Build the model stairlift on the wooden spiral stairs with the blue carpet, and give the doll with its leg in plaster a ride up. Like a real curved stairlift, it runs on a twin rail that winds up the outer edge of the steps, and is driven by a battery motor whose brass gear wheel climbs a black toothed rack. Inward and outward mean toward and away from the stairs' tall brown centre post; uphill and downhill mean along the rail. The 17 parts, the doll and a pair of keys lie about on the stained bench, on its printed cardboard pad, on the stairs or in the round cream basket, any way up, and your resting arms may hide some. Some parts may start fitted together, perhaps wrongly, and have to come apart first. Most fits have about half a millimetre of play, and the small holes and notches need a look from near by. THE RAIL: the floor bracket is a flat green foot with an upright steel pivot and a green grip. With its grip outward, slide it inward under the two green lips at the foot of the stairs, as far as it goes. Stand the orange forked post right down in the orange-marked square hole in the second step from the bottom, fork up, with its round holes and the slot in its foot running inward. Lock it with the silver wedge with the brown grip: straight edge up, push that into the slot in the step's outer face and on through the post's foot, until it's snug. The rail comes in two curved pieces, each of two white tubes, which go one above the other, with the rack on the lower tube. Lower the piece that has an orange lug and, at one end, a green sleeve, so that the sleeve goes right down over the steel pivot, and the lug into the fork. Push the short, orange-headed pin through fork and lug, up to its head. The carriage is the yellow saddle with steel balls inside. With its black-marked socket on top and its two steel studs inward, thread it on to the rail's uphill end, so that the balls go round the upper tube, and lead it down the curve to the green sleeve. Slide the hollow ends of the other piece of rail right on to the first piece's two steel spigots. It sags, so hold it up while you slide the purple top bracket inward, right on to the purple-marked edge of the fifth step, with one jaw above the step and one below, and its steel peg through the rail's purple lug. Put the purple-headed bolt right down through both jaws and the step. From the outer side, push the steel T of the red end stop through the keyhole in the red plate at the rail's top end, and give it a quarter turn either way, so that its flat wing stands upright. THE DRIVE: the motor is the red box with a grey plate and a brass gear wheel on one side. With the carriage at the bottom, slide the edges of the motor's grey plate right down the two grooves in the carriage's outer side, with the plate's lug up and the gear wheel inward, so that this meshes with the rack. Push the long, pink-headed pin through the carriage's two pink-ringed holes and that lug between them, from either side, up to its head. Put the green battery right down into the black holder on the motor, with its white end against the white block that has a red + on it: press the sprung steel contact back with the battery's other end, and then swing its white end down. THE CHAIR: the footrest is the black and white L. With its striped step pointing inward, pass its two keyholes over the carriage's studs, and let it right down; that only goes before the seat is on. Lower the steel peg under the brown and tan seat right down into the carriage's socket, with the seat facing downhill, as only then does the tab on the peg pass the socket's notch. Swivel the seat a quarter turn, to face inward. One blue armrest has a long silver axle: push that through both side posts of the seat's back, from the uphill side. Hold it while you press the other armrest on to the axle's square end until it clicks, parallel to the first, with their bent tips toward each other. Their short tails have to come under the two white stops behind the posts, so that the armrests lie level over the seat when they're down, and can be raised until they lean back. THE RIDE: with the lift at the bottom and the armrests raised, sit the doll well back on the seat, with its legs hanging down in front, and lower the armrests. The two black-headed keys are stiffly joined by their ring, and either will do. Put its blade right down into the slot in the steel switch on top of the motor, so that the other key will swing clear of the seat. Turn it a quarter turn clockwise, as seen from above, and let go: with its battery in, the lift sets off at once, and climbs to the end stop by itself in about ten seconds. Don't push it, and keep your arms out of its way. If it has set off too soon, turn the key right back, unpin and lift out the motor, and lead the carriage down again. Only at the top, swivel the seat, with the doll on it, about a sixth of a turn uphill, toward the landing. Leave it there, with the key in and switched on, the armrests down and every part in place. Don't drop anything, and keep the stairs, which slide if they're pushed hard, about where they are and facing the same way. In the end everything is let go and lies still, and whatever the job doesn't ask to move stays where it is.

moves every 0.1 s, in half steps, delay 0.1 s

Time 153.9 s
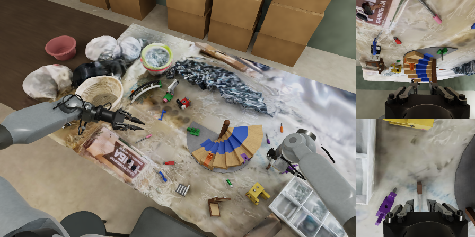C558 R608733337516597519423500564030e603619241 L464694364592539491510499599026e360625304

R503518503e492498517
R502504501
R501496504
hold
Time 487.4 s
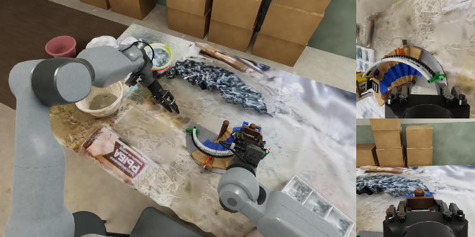C558 R564667344536549579590505456054e608631229 L499688379549582471437557553051e434581324

R494498502
R496498501
R496498501
R496498501
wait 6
R499500502
R497500505
R499500504
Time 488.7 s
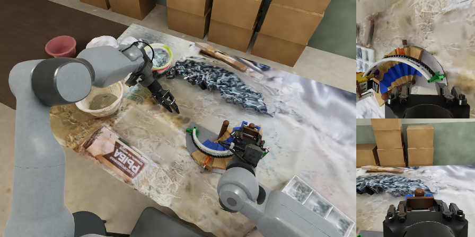C558 R564667344536549580590505456054e608630230 L499688379549582471437557553051e434581324

Re499490502
Re500490500
hold
hold
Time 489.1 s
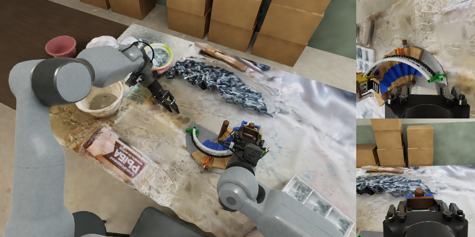C558 R564667345536549580590505456054e607629230 L499688379549582471437557553051e434581324

hold
R499500496
R500500494
R500500492
R500500494e503486495
R501502496e501486498
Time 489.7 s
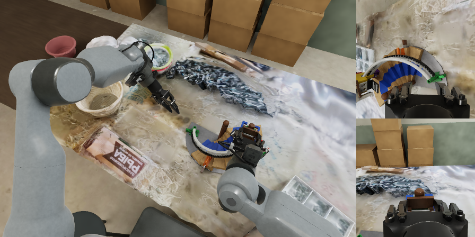C558 R564667344536548580590505456054e608629230 L499688379549582471437557553051e434581324

hold
hold
hold
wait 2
R499502498498500501514
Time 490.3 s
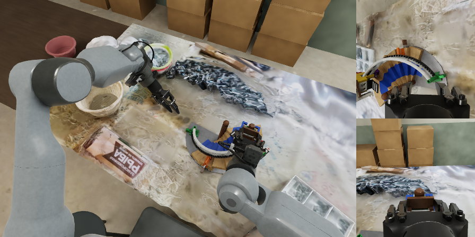C558 R564667344536548580590505457054e608627229 L499688379549582471437557553051e434581324

R499502498500500500514
R500500500500500500512
hold
R504500501
